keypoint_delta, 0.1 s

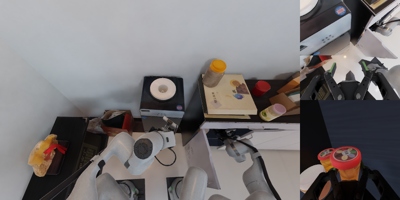R 579 1182 442, -25 14 96, 97 2 25, 71. L 59 777 218, 29 88 38, 79 0 -61, 86. Camera 1305, -3 86 51, 100 4 0

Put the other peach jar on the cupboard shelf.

R505516527544500513466496491 L500500500500500500500500500
